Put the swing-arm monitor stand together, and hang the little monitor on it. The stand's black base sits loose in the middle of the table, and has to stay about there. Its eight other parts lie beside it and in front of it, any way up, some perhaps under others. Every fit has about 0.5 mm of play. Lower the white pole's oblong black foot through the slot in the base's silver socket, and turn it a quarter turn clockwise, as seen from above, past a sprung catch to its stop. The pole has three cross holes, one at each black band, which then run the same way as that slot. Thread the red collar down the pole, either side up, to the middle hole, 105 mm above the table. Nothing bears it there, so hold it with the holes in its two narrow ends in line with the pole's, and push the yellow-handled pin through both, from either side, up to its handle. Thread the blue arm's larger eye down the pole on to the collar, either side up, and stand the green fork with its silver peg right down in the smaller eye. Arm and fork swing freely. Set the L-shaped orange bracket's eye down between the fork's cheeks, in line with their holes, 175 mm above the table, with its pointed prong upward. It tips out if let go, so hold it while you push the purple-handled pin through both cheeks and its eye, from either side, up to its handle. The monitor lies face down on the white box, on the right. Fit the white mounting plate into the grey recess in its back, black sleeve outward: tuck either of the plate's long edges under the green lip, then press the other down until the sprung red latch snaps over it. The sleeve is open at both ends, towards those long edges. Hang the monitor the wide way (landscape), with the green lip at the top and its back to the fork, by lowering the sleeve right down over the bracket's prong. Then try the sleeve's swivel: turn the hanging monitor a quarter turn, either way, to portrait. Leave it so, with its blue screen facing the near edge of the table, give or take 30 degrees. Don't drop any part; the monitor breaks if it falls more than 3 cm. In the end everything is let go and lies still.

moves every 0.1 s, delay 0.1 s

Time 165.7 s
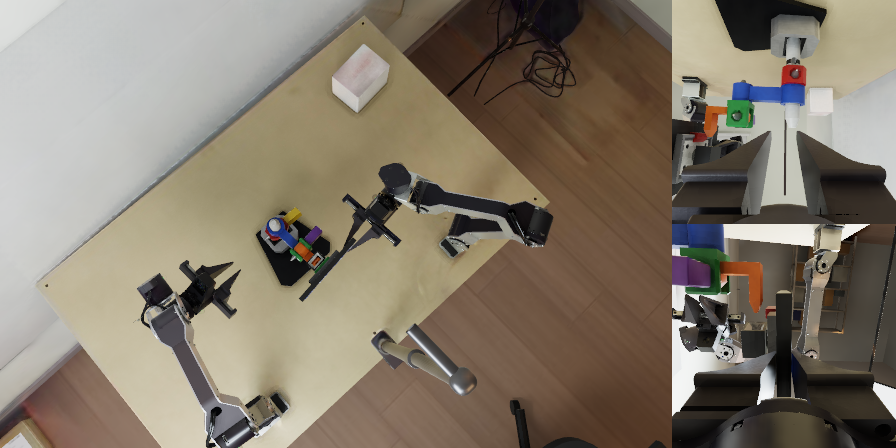C580 R506814291434508425575506435011 L443823282560551562428502569023

R500511501498500498490
R500510500
R500511500
R500511500498500497490
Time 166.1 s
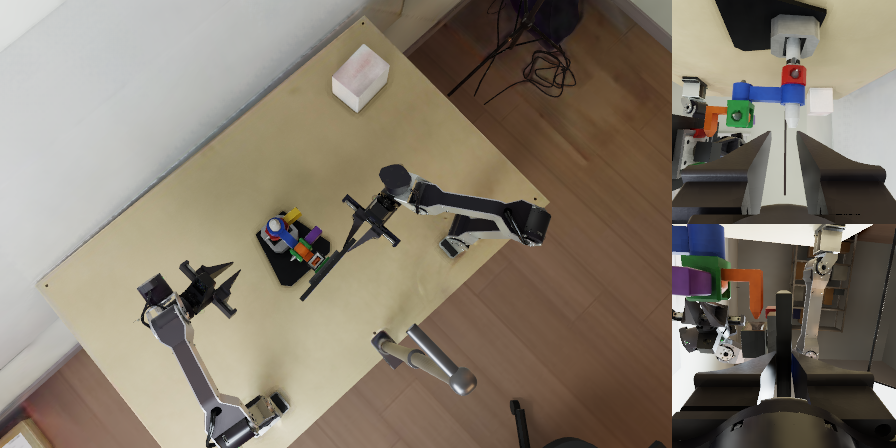C580 R506817291434507425575507435011 L443823282560551562428502569023

R500512501498500497490
R500512501
R500512500
R500512500
